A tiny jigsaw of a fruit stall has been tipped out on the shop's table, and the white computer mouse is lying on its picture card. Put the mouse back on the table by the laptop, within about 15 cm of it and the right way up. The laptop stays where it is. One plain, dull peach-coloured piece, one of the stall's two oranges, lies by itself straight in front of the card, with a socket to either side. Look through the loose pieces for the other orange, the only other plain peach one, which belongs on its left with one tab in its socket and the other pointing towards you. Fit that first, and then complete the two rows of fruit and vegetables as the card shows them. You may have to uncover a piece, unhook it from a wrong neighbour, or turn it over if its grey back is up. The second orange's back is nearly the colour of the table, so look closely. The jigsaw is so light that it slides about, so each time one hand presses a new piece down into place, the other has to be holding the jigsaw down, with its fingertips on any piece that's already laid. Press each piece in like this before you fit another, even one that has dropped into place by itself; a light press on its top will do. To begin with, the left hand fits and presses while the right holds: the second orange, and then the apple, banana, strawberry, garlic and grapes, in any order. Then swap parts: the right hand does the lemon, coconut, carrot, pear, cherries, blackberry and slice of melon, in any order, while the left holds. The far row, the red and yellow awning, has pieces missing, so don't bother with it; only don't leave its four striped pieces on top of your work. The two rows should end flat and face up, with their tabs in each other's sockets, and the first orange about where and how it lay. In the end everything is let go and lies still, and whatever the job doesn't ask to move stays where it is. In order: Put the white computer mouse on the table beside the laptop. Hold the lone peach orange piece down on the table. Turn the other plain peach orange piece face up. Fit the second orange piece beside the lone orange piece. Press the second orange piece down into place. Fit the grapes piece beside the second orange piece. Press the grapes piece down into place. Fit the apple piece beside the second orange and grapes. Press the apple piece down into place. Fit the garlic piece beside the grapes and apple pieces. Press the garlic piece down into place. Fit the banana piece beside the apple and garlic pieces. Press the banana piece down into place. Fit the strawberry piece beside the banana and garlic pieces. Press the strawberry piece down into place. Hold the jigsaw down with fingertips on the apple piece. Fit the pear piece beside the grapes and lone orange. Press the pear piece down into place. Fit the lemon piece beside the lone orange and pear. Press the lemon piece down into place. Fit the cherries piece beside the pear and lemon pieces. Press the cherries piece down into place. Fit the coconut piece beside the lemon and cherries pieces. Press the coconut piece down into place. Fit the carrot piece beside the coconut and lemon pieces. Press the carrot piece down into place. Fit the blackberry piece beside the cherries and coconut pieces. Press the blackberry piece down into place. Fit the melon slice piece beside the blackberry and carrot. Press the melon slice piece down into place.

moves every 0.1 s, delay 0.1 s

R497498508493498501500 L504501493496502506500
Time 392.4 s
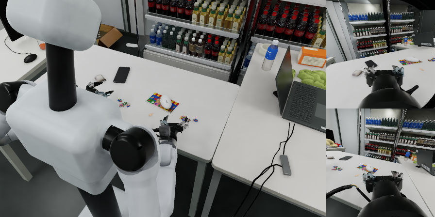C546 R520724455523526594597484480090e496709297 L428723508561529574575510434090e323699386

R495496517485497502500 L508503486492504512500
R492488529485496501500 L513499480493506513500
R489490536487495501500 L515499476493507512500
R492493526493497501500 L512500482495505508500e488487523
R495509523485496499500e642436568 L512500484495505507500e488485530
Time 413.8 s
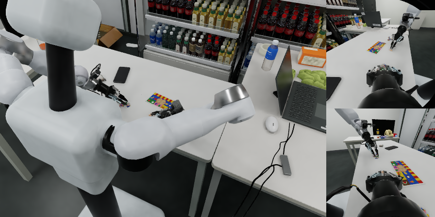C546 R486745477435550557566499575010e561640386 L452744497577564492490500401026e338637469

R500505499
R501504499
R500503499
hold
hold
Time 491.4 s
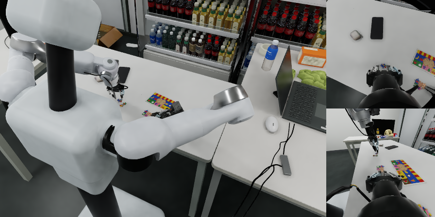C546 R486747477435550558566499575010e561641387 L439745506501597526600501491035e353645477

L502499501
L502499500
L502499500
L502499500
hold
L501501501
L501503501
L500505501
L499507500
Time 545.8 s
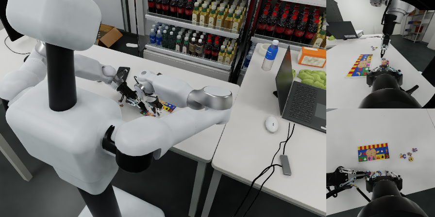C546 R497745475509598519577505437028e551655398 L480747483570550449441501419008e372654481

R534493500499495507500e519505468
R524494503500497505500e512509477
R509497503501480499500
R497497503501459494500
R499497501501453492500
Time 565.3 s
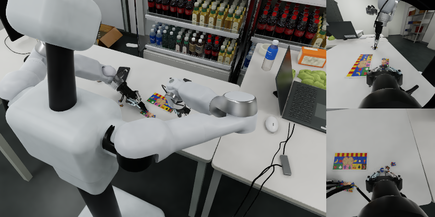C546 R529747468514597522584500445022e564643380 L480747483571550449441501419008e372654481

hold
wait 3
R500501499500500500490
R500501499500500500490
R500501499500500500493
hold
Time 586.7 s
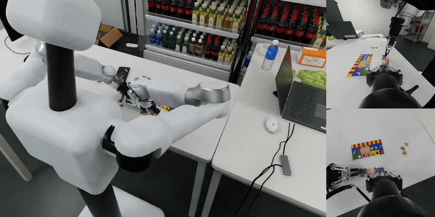C546 R495747467519596518570500429014e549650402 L480747483571550449441501419008e372654481

hold
R499500499
R498500499500502500500
hold
hold
hold
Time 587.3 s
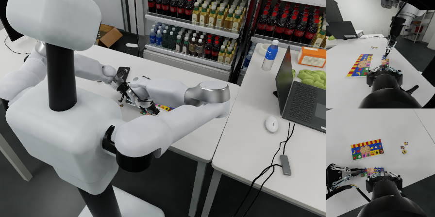C546 R494747467519596518569500427014e549650402 L480747483571550449441501419008e372654481

hold
R501500501
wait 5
R500500500500500500506
R500500500500500500506
hold
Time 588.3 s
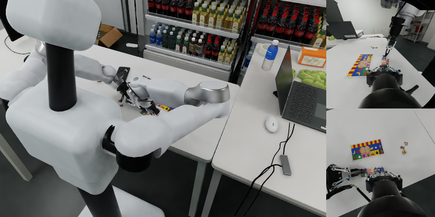C546 R494747467519596518569500427016e549650402 L480747483571550449441501419008e372654481

hold
hold
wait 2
R500497500
R500493500
R502496503500500500488
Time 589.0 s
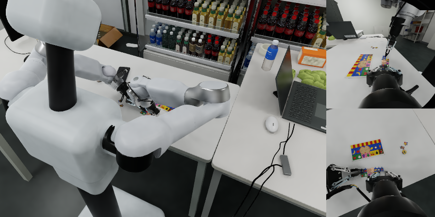C546 R494746467519597518568500427019e549651402 L480747483571550449441501419008e372654481

R504500504500500500488
R505502503500500500492e502509496
R503503502e502510496
R502504500
R502504500
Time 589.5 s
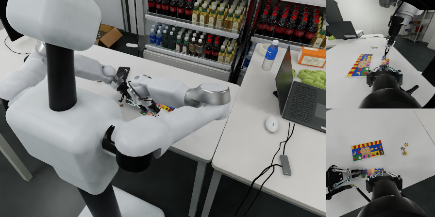C546 R495746468519597518569500428004e549652401 L480747483571550449441501419008e372654481

R502504501
R502504500
R502504499
R502503498
R502502498
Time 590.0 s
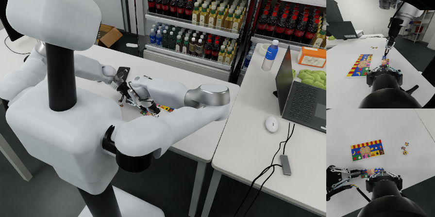C546 R495747468519597518569500427004e549653401 L480747483571550449441501419008e372654481

R502502499
R502502499
R502501499
R502501499
R502501499
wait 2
R501495504501500500500
R501489508502500500500
R511487505501493500530
R519488500500486500530
R530490496500486500521
R532493494500486501505e524495466
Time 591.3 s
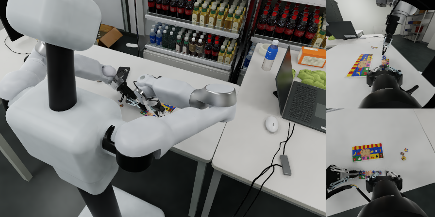C546 R501744468517597520577500437030e554650395 L480747483571550449441501419008e372654481

R527494495500489500500e519498470
R525495495500490501500
R527495496501487501500 L499500500
R530495497501491500500
R526497495500491500500
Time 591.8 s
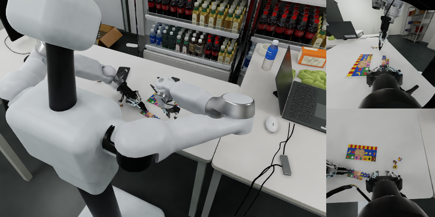C546 R517743465511597523589500455032e563646380 L480747483571550449441501419008e371654481

R523498496501490500500
R525498496501492499500 Le497505498
R517498497500493500500 Le496505498
R513498499500492500500
R513499500501492500500
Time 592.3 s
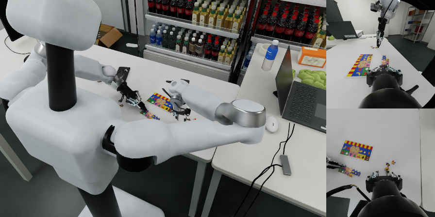C546 R527743462507597524595500470032e568644370 L480747483570550449441501419008e371655480

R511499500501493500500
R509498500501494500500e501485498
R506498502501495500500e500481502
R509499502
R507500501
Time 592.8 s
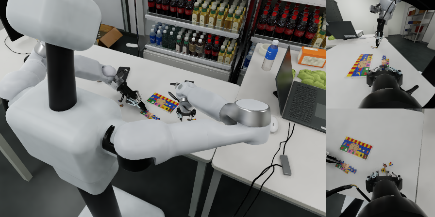C546 R532744461505597526598501481032e569639366 L480747483570550449441501419008e371655480

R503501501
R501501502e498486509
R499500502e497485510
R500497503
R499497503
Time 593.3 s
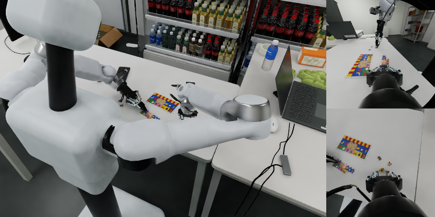C546 R534745461505597525598500481032e568636368 L480747483570550449441501419008e371655480

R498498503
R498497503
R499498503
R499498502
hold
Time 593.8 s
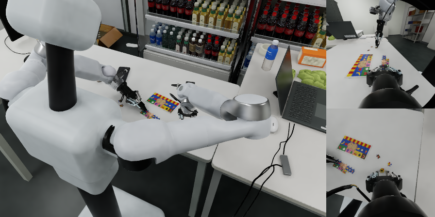C546 R533745461505597526598500481032e568635368 L480747483570550449441501419008e371655480

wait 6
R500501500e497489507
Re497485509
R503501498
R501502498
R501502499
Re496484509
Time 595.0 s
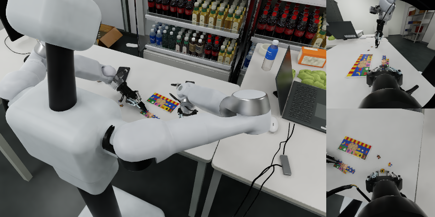C546 R533745461505596526598500481032e568632370 L480747483570550449441501419008e371655480

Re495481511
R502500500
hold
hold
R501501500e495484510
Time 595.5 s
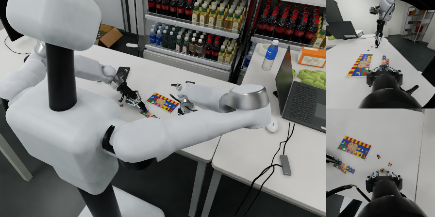C546 R533745461505596526598500481032e567628372 L480747483570550449441501419008e371655480

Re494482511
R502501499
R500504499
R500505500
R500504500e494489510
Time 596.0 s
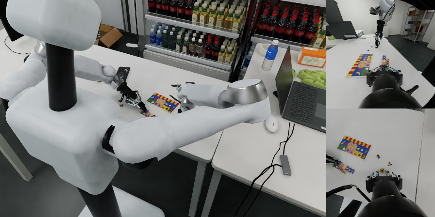C546 R533746461505596526598500481032e566625374 L480747483570550449441501419008e371655480

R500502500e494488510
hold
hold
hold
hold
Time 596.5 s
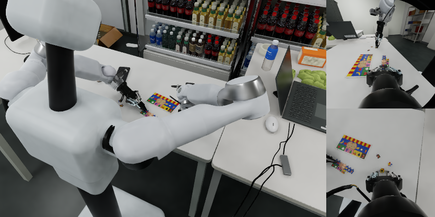C546 R533747461505596526598500481032e565623376 L480747483570550449441501419008e371655480

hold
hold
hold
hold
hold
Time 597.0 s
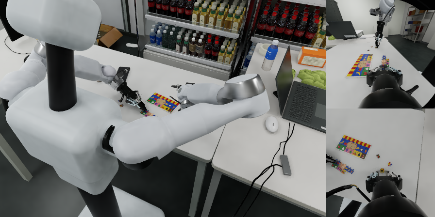C546 R533747461505596526598500481032e564622376 L480747483570550449441501419008e371655480

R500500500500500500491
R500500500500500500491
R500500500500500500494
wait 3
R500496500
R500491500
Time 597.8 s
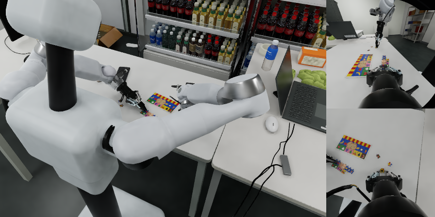C546 R533747461505596526598500481025e564621377 L480747483570550449441501419008e371655480

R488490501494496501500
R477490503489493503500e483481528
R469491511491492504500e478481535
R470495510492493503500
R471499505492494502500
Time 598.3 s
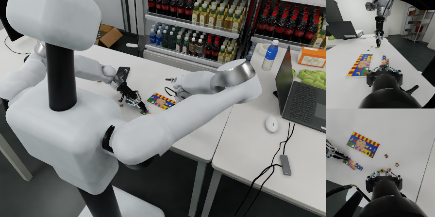C546 R523743462498599513599503490025e558615386 L480747483570550449441501419008e371655480

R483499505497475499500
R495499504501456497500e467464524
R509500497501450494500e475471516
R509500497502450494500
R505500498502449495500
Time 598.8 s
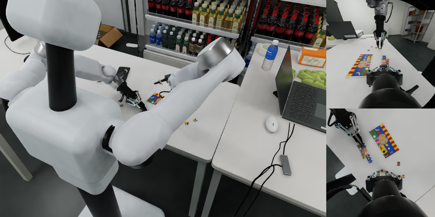C546 R516742464495600508587500550025e546605398 L480747483570550449441501419008e371655480

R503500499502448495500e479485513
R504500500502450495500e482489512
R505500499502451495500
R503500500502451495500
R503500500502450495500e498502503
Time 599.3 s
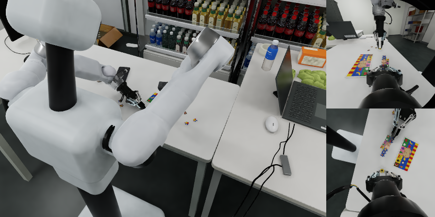C546 R516743463495600508509492599025e538600402 L480747483570550449441501419008e371655480

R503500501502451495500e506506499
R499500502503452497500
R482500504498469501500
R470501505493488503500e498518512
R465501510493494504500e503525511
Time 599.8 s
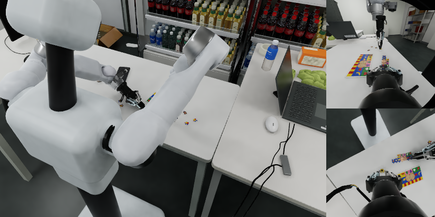C546 R513743463495600503439494579025e535602406 L480747483570550449441501419008e371655480

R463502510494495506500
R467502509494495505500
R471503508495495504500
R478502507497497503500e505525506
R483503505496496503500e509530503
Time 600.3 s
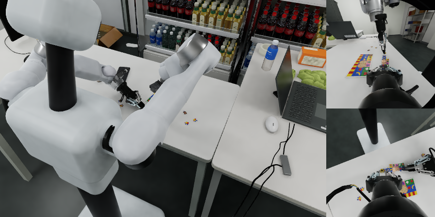C546 R498744465488599490432499573025e533611413 L480747483570550449441501419008e371655480

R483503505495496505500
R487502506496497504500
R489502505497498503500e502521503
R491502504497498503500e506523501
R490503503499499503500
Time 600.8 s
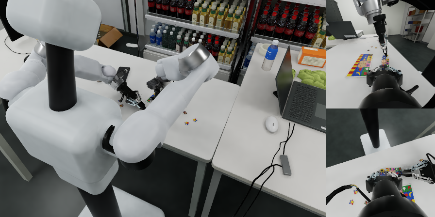C546 R491745466484597481427501568025e534622415 L480747483570550449441501419008e371655480

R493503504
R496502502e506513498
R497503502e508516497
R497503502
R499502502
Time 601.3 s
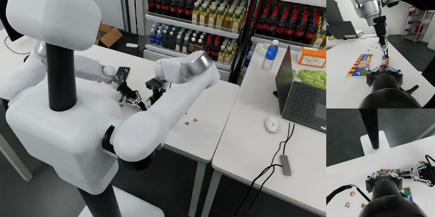C546 R489746467482597481426500568025e536628415 L480747483570550449441501419008e371655480

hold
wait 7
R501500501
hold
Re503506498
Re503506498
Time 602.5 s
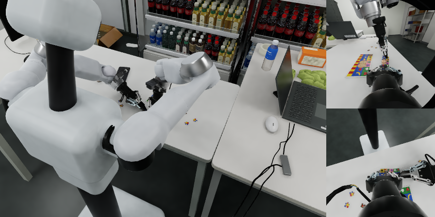C546 R489746468482597481427500568025e536629415 L480747483570550449441501419008e371655480

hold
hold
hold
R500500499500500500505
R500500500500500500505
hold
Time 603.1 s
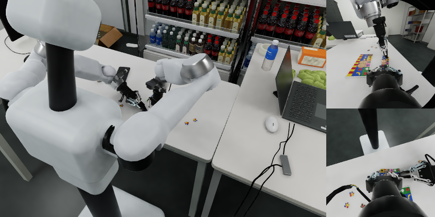C546 R489746467482597481427500568027e537630414 L480747483570550449441501419008e371655480

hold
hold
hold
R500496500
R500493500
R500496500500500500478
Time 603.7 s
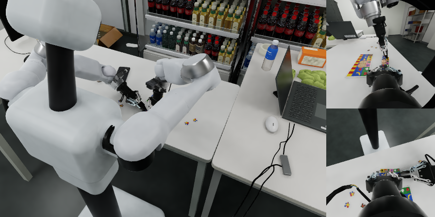C546 R489746467482597481427500568029e537631414 L480747483570550449441501419008e371655480

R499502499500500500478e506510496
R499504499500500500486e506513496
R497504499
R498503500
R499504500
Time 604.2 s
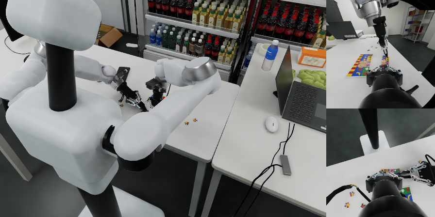C546 R489746467482597481427500568005e539634413 L480747483570550449441501419008e371655480

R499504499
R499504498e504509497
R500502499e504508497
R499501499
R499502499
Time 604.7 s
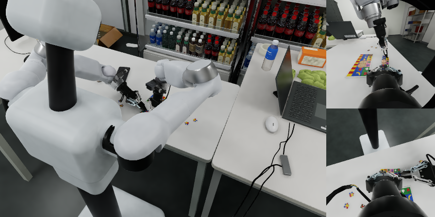C546 R489747467482597481427500568005e540636412 L480747483570550449441501419008e371655480

R499502499
R499501499
R500501499
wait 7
R500495503501500500500
R500489508502500500500
R512487511502505500527
R523487512501511500527
R534491512501512500518
R536493513501510500505
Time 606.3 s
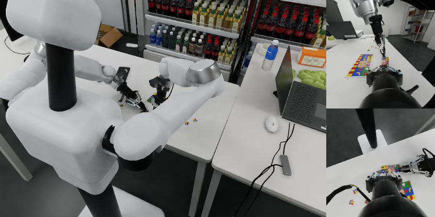C546 R495745470481597484433499574028e542635410 L480747483570550449441501419008e371655480

R534494512500508500500
R534496512500508500500 L499500500
R536497512500509500500
R535498511500509500500 L499500501
R535498512500509500500
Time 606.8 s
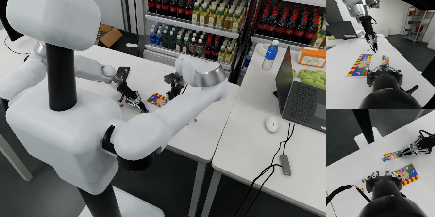C546 R512743475479597487445499583030e545636407 L480747483570550449441500419008e370655480

R532499511500508500500
R529499510501507500500
R522499507501506500500
R518499506500506500500
R514499506500506500500
